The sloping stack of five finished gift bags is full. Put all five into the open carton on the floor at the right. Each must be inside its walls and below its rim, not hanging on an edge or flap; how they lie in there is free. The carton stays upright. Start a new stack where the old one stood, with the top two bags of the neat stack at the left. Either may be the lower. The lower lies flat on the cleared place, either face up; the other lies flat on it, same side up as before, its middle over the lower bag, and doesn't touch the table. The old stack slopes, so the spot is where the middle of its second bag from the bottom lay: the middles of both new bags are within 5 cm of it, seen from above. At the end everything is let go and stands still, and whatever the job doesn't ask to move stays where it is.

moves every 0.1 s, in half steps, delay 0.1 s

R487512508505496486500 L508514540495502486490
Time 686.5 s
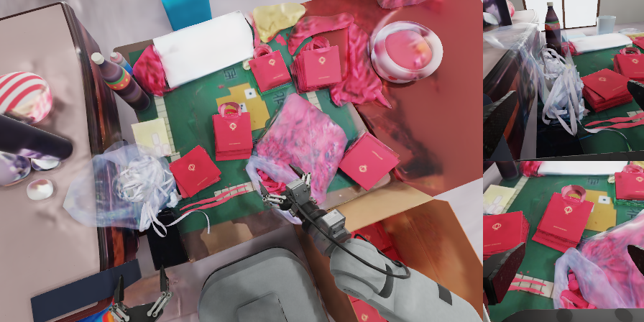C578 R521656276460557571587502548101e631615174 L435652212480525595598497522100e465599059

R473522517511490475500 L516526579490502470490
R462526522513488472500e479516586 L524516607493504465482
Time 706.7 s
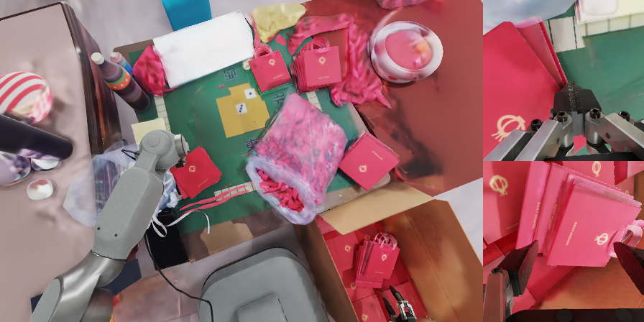C578 R641731170498576565499435576079e620584114 L446702298496598518479481596000e421615199

R498380526507490500500 L513498472
R495384534509488502500 L513498472
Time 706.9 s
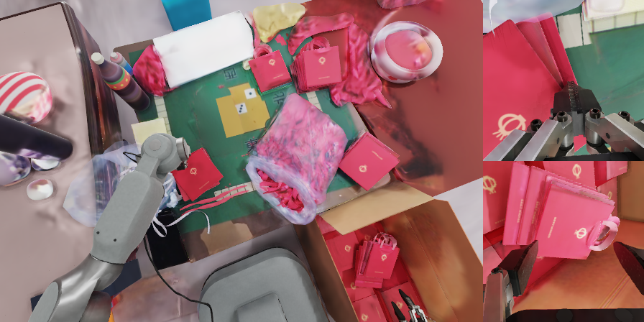C578 R641719172497575566497434575079e622573114 L447702295496598519479481596000e420616197

R493386540510488503500 L513498475
R493386540510488503500 L511498478
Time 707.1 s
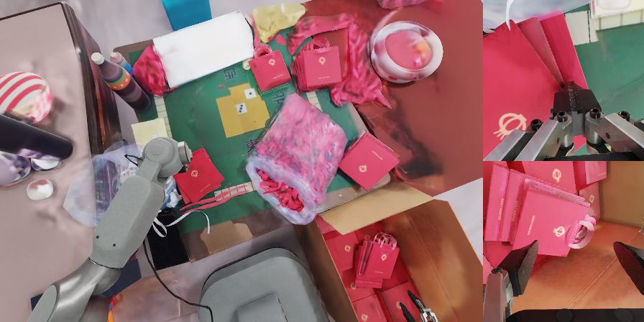C578 R641707176494572569494431572079e623564114 L449701293496598519479481596000e419617196

R494386538512488501500 L505500486
R496386539512488501500 L502502491
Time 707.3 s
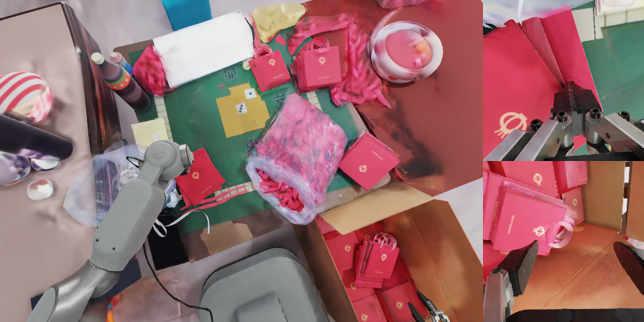C578 R641696180490569572492428569079e623555116 L450701291496598519480481596000e418617195

R495434521504492501500 L498484499512500501500
R498478506 L496468505524500505500
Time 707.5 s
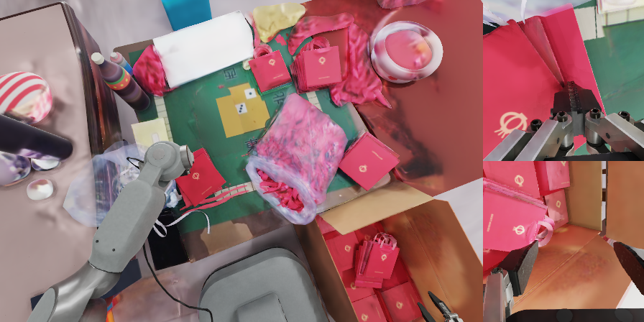C578 R641685184488566574490425565079e623548117 L450700291495598521479478595000e416618192

R494500501 L499450502532500506500
L508440496537502507500
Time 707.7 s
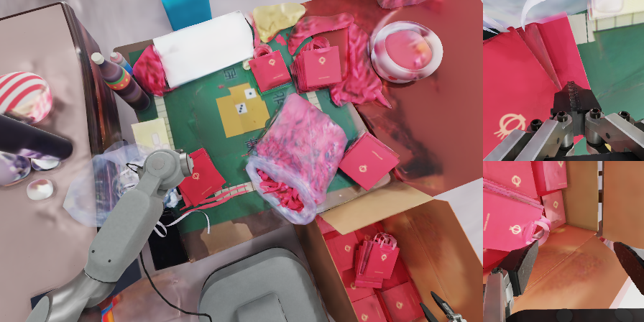C578 R640684184487566574490425566079e623547117 L448697292493595529479470593000e414619189

L523454472538506506514
L537474450536508504508e493568388
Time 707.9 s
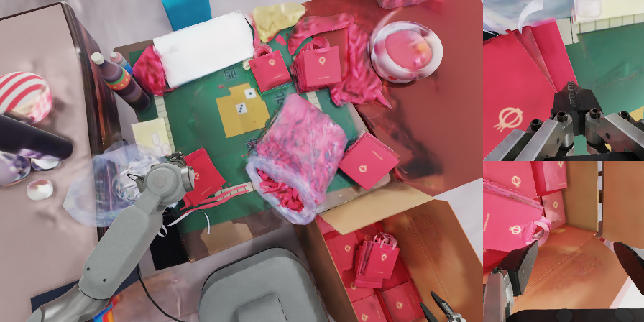C578 R640684184487566574490425566079e623547117 L449690291490589545482454587002e410623180

L545488436535510503509e513580371
L549488434534510500500
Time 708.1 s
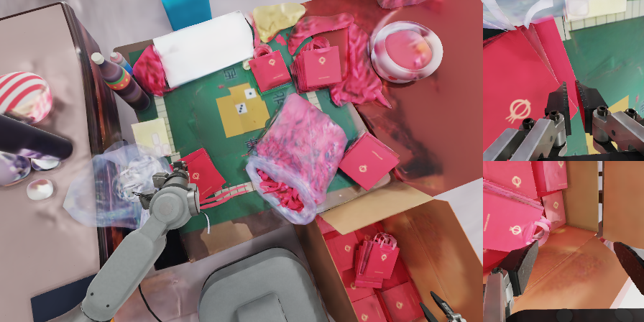C578 R640685184487567573490425566079e623547117 L453689285489582556486443581008e410629168

L540486435533508502509
L539488434535506503507e528548367
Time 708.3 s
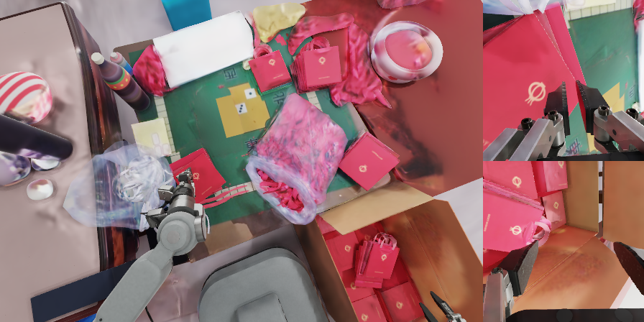C578 R640685184487567573490425566079e623546117 L456688281490576564489435575011e411633159

L539494430535506503511e541544359
L538502424533506502507
